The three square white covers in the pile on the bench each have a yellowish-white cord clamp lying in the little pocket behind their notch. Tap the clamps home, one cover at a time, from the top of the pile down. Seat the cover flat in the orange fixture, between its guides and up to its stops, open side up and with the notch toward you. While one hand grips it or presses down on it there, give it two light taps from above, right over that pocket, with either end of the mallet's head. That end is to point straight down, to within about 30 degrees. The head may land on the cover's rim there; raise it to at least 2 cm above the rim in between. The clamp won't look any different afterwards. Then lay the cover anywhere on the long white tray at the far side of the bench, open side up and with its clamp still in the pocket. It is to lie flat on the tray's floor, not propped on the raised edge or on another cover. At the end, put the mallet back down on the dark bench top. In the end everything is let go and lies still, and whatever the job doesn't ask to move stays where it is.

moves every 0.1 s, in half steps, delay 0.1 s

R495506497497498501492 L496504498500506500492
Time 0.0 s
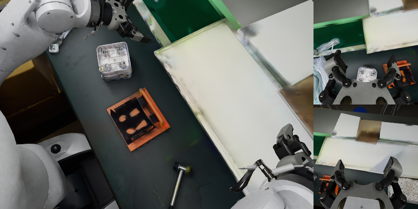C571 R573612265565559548560499420121e492626189 L491640361575559529534502406121e379634309

R489512495496498503492 L490506497501512503492
R479524492493496505488 L479514498503520504486
R470532487489492508492e505486453 L471518495502530505490
R460544482486490511488e508480439 L466524496502534505485
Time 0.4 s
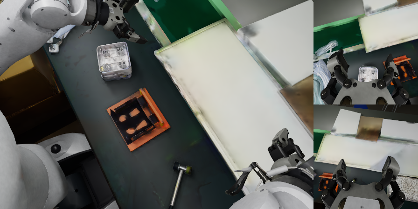C571 R569616265560563549563499423108e492625186 L489642358579560517519503402105e375633313

R458552472479490510491 L464524500502534505490
R472536484487492507495 L476518504502518505494
R470534487489492508492e506480456 L477516502502518505491
R460546482486490511492e508470444 L473518491503532504491
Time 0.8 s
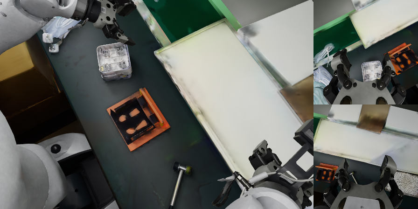C571 R562624261553571546568497427098e492623178 L484645357579562502498505400093e369630319

R474536480486492506495 L477516502503520504494
R471536481486492506491 L476516504500520504490
R460546482484490510492e504474460 L472518493500532504491
R469536487489492508495e510466458 L478516504503520504494
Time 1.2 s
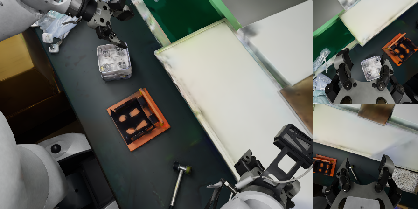C571 R554633258544579542573495432086e493619170 L479649355576563486478506403080e364627326

R474534480486492506492 L479516501503520504490e471466548
R462542479484490510492 L473518491502532505491e466452568
R469534487489492508495e507472472 L474518498501522507495
R467538486487492507491e512464468 L477518497502522505491
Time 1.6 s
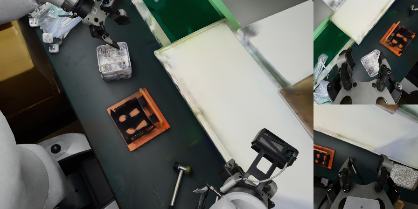C571 R548640256537585538578494437079e494614165 L474651355571566475463506407071e360620336

R463544475482490509492 L471520490503532504491e485456553
R470532483487492507495 L480514499501520503494e482452554
R471534486489492508492 L476520499502522505490
R457546483486490511492e512470481 L469524491502532505491
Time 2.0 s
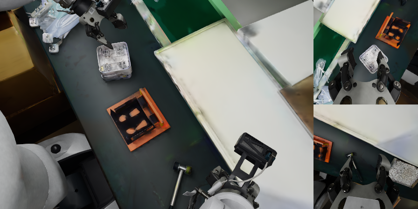C571 R542647252531590532582492443069e495610161 L470654353564567463445506417060e357611345

R467538486489492508495e517462479 L480516499502520505494e490422569
R475532479486492506491 L473520500504524509490e502410572
R463542479484490510492 L469522491504534506491
R470534487489492508495 L472518502504522506494
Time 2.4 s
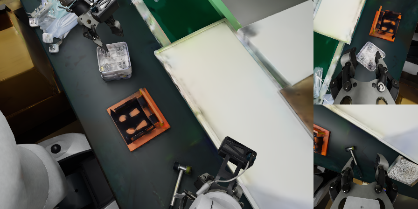C571 R534655249522594525586493449058e497606159 L465657351554568451429506429046e358597358

R469536487489492508492e513478496 L474518498502522505491e525434544
R458546481484490510492e517474497 L472518493502532505491e539422551
R474534480486494506495 L473516504505522507494
R474532485487492507491 L479514503504522504490
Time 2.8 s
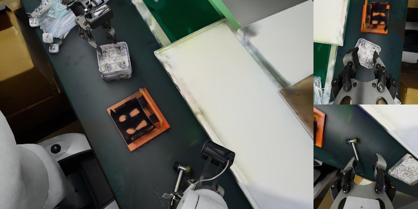C571 R527663246515597518589494455050e499604159 L460660350543571444419504442037e364584367

R462544481486490511492 L472518493503532504491
R468536488489492508495e512486504 L479514501503522504495
R470532489489494508493e515482505 L485508504503520504491
R477530484487492507493 L480512499503524504491
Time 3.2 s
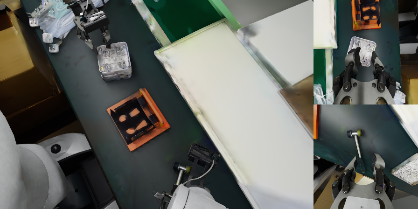C571 R521670243509599510592496460041e500604160 L456663349531572438409503458026e370579370

R472534484489492508495 L480512499503524504494
R481520493493496505500 L492506498501512503500
R484518492494496504500e513486506 L494506499501510503500
R485518495496496504500e517480506 L490508497502512501500
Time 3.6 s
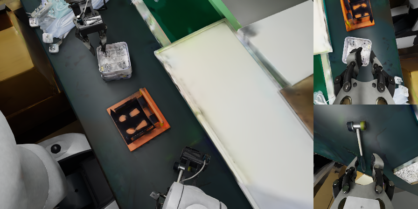C571 R516675242504600505593498464036e501603161 L453665348522573436405501469021e374576372

R489516490494496504500 L490506497502512501500
R493512492495498502500 L492504498499510502500
R491512496496498503500 L495504497499508502500
R491510496496498503500e513486506 L496506498502506501500
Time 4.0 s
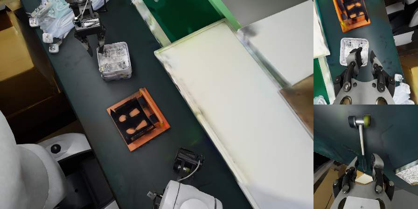C571 R514678240502600502594499466036e503601162 L451666348517574434403501476021e377576372

R489512495496498503500e514482507 L496504498500506500500
R496508494496498500500 L495504497500508500500
R496508494496498500500 L496504498500506500500e515490505
R496504498 Le512488504
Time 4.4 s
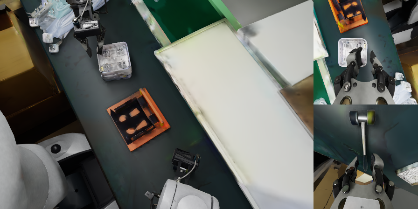C571 R512680239500600499595500468036e505599163 L450667348514574434402501480021e378576373

Re505492503
hold
hold
hold
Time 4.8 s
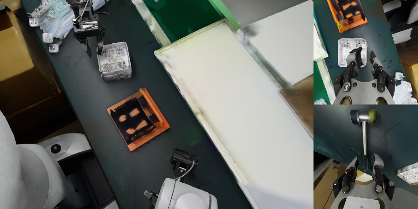C571 R512680239500600499595500468036e505599164 L450667348513574434402500481021e379575373

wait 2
R503508504 L501516503
R502514510 L504532506
R500526509 L498542504
R496538504e507502513 L497544501
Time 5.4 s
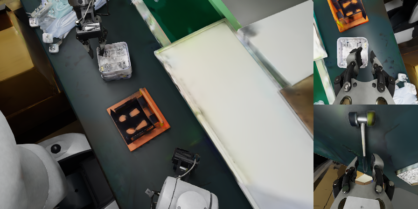C571 R513682240501600499595499468036e506599165 L451672349514574434402501481021e382577373

R494546499e507500513 L496532500
R498544499 L496520500e519496503
R500532500 L497508501501502503491e516490504
R497522501 L497504501501502503491
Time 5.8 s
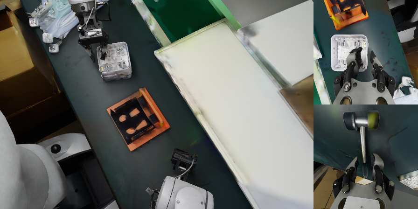C571 R513690240500600499595499468036e506600167 L450676348513574434402500481018e384578373

R497512501501498503487 L502500501500500500483
R497506501501498503487 L499502502500500500487
R498502499500500500468 L498498499
R497502501500500500475e509490504 L498494499
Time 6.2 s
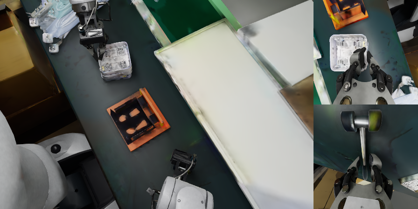C571 R513692240500600499595500468013e506601167 L451676348513574434402500481002e385577373

R497500501500500500487e511488505 L499488493e498480504
R500500500500498500492 L500484487501498498500e496476504
R497492501500498500492 L497484470502496501499
R497482501499500502491 L496486458
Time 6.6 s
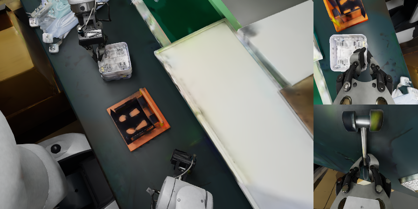C571 R512692240500600499595500469009e507599167 L450674345514574435402500479002e384575374

R490466506503500508491 L497488438498496499499
R487454512506500514491 L499492430499492497499
R494468508506500510491 L496496453
R487470509508500515491 L496496453499496502499
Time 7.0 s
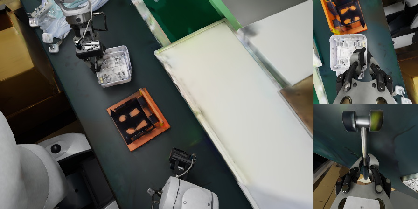C571 R510686241492600501594508468009e507597166 L450672334516574435403500476002e380574373

R469462513509500527491e506476492 L500500442500492500499
R483470512507502517491e509476496 L496498449
R487472512507502517491 L493500452500494500499
R470466512511500528491 L498504441500490500499e500496500
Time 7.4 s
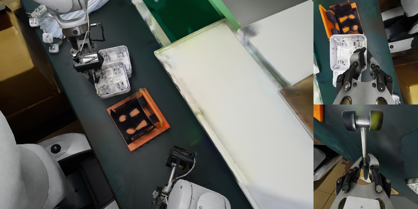C571 R503680243476597506592525469009e508594165 L451673325520575437404501471002e379574373

R481474511508500520492 L495500448e504496502
R485480508506502519491 L493502452499496502499
R470476512510502530491 L501504440500490500499
R479482510508502520491 L493502447497494501499
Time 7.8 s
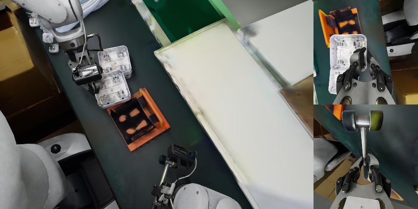C571 R497675245458590513585544471009e508594164 L451673313524574437406501465002e379574373

R480486508506502519491 L493504447499494502499
R467480513510500530491e506492505 L497506438500490500499
R477486511508500520491e508490506 L492502445
R481490511506502519491 L492504449499494502499
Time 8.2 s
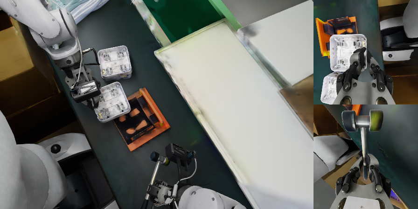C571 R493672247445582517577557473009e508594164 L450674303527574438408500461002e381576373

R470482514510502530491 L499506439502488501499
R478490509507500521491 L492500445
R479492510507500517491 L491502451497496501499
R473486513509500522491 L498506454500492500499
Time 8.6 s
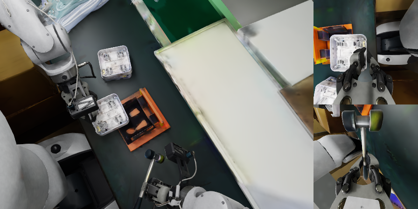C571 R488670249433571522567570476009e508595165 L451675295532575441411501454002e383580373

R474486512507500521491 L492502445497494501499
R487492507505500512491e507492508 L494500468e501520494
R489494508504500511491e509490509 L496502473e500518496
R490492506504500511491 L501502476500496500499
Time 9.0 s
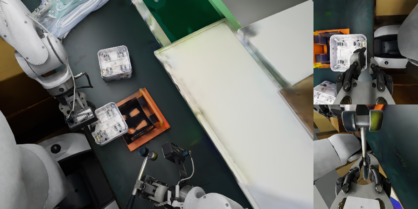C571 R484668250426562525558579479009e508596166 L449676287533574442413500451002e385583372

R487492507504500511491 L498500472
R488492505504500509491 L496500476497498501499
R490494506503500508491 L498500481
R491494504503500508491 L498500486500498500499
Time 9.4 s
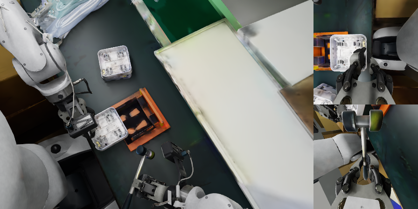C571 R482667251422557526553582481009e509596167 L449676283534574442414500450002e386586371

R493494505504500506491e508490506 L498500486
R493494505504502506491e510488507 L497500483500498500499
R496494504502500505491 L498500486
R498496504 L498500490
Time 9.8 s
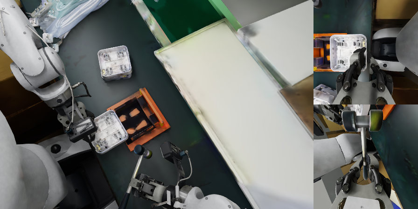C571 R480666251420553527549585482009e509595168 L449676280535574443415500448002e387587371

R498496504
R500496504
R500496504
R500496504
R498496504
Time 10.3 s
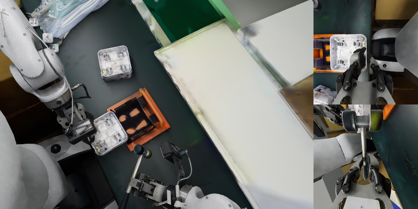C571 R480666251419552527549585482009e510595168 L449676280535574443414500448002e388588371

R499496502
hold
hold
hold
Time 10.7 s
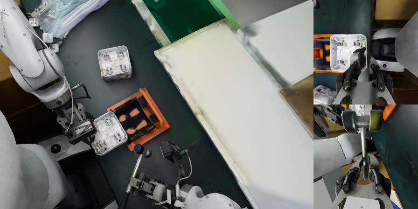C571 R480666252419552527549585482009e510595169 L449676280535574443414500448002e388588371

hold
R495498502503500504491 L499508502
R490496506504502509491 L499518502
R479492510506502519491 L506530510
R469488513507500526491 L514536516
R463490515508500529491 L532530525
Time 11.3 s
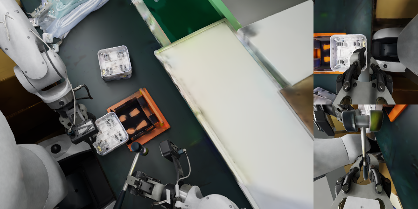C571 R476663254414541530538591486009e509598170 L451681281535574442414500448002e390589370

R462492519510500530491 L547522532
R459506529508500524491e503526539 L560512537
R460520536506500519491e504526547 L557508538
R473518522502498510491 L539504524
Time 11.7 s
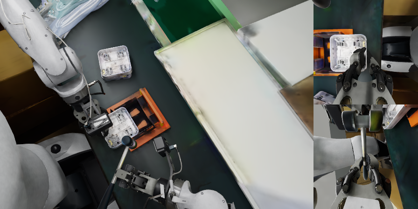C571 R469664259408523533522597492009e509602176 L460685287534574442414500449002e393590370

R479516523 L527502518
R480516526 L522500513
R480514526 L524500514
R483512521 L521500513e499506497
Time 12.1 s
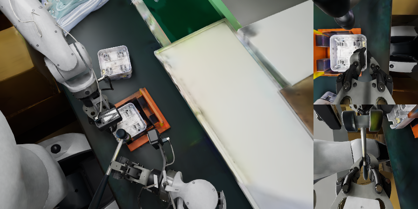C571 R465666264408522532520598493009e509605181 L464685290535574443414500448002e396591369

R487512516 L515500510e499506497
R489510513e505498521 L512500508
R490508511e506496519 L508500506
R493508510500500500491 L511500505
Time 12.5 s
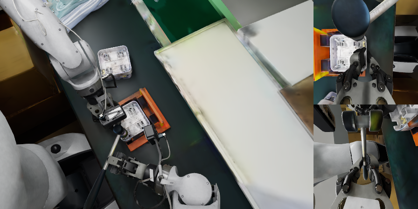C571 R463668267408521532520598492009e509606185 L467685292535574443414500448002e396591369

R495506511 L511500505
R496504504 L507502504
R497504501 L504506504
R498504499 L504506502
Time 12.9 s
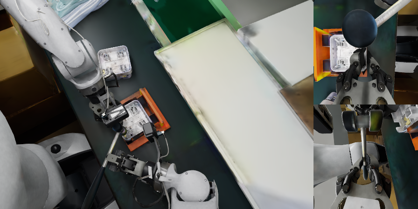C571 R462669268408521533520598492009e509606186 L468686292535574442414500448002e397591369

L501504503
hold
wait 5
R500514496
R500526491
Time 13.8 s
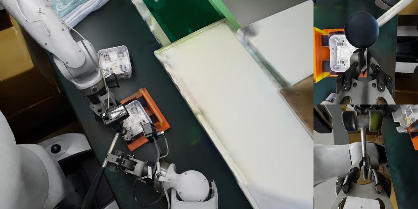C571 R462670268408521533520598493009e509607187 L468686292535574442414500448002e397592369

R499542493
R499550497
R498534499
R498514499
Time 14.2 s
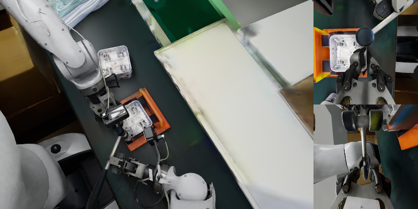C571 R462677267408521533520598493009e508609188 L468686292535574442414500448002e397592369

R500466500
R500426500
R504470500
R506536501
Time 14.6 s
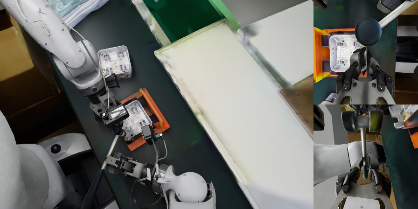C571 R462670267408521533520598493009e508608187 L468686292535574442414500448002e397592369

R499560497
R496532500
R499510502
R502482501
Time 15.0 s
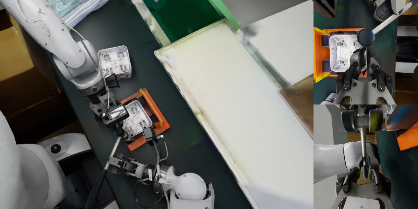C571 R462677267408521532520598493009e507610188 L468686292535574442414500448002e397592369

R502458501
R519440476
R536436451
R543444441
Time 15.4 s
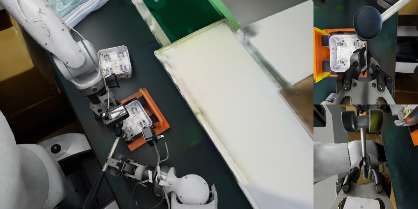C571 R464668262408521532519598492009e509605183 L468686292535574442414500448002e397592369

R540448446e512450450
R526468470e511466474
R513490488
hold
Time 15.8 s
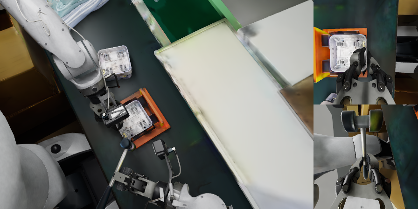C571 R469661255408521533520598492009e511599175 L468686292535574442414500448002e397592369

hold
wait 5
L501492503
L501482503
L501458503
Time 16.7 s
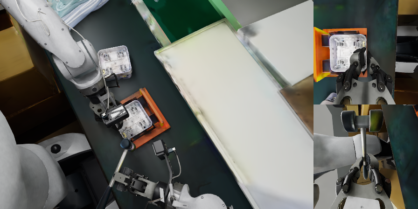C571 R469661255408521533520598492009e511598175 L468685292535574443414500448002e396590369

L502442501
L510436503
L517440506
L531456513
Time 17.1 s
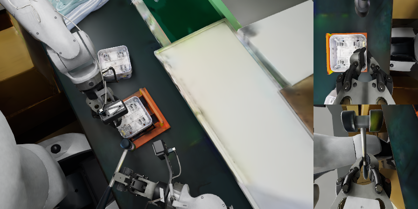C571 R469661255408521533520598492009e511598175 L469674292534574442414500448002e395586371

L540470518
L549486522
L555494523500498500499e521512495
L557498524500496500499e524516492
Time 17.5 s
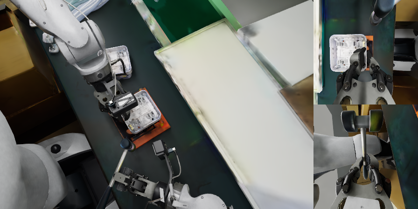C571 R469661255408521533520598492009e511598175 L478670296534574443414500448002e398585371

L558500522
L556500521500498500499
L558498522501496498499
L558498522
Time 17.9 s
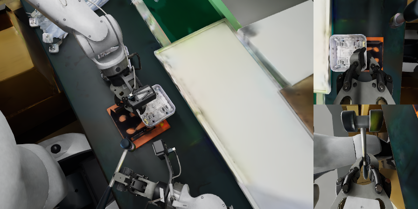C571 R469661255408521533520598492009e511598175 L489671301536574444416500446002e404587369

L555498523
L558496522498498499499
L558496522498496499499
L558498522
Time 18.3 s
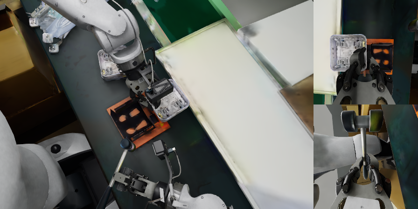C571 R469661255408521533520598492009e511598175 L499671305537574444416500445002e411589367

L558498522e530516484
L560496523501496498499e530516481
L557498524
L554500522
